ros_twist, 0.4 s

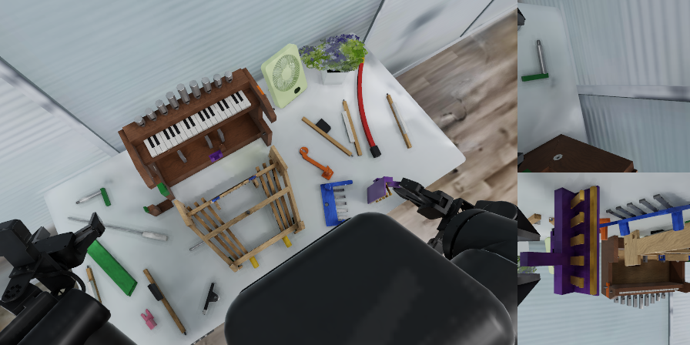R 128 -425 81, 91 41 0, 0 0 100, 32. L 462 335 213, 78 -22 -59, -26 -96 1, 107. Camera 163 28 848, 26 -16 -95, -52 -85 0

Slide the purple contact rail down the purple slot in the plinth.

right_twist: {linear: {x: 0.016, y: 0.009, z: 0.001}, angular: {x: 0.00, y: 0.00, z: 0.00}}
right_gripper: {position: 0.032}
left_twist: {linear: {x: 0.000, y: 0.000, z: 0.000}, angular: {x: 0.00, y: 0.00, z: 0.00}}
left_gripper: {position: 0.107}
